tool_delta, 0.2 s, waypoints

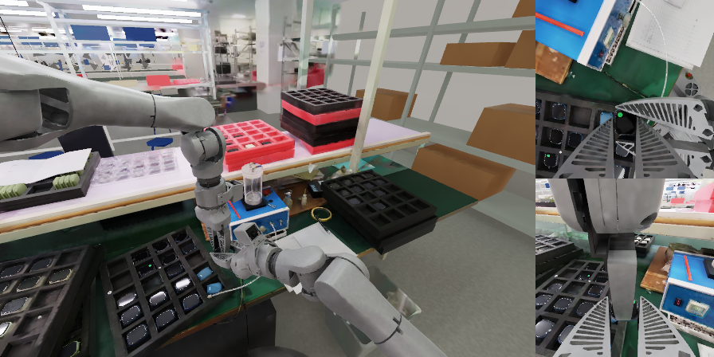R -141 526 461, -68 47 56, 64 0 77, 48. L -144 518 462, -1 100 0, 77 1 -64, 33. Base. Camera 671, 0 51 86, 100 0 0

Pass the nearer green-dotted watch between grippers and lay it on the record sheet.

R500500500500500500494 L500500500500500500498 B500500500
